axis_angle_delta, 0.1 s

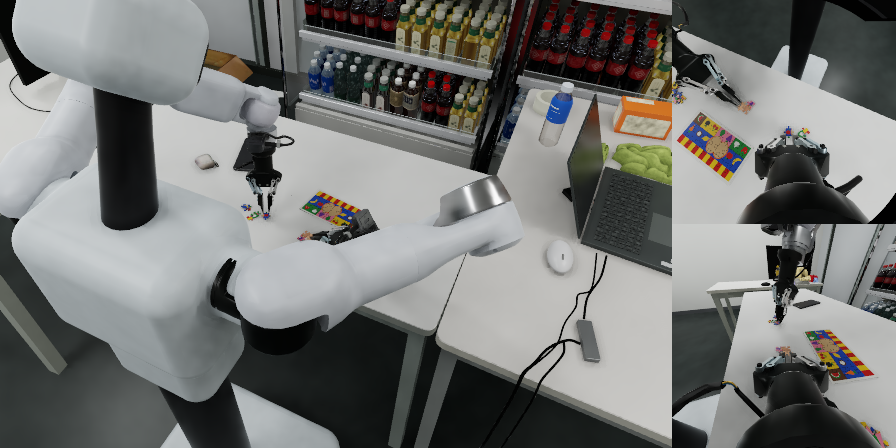R 471 5 9, 21 84 -49, 97 -24 0, 10. L 489 163 20, -22 -9 -97, -45 89 2, 14. Camera -308 -466 978, 62 32 -71, 46 -89 0

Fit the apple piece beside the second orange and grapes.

right position: 0.0 0.0 0.0; gripper: 1.0
left position: -0.2 -0.6 0.5; rotation: 0.23 -0.12 0.96 9.4; gripper: 1.2
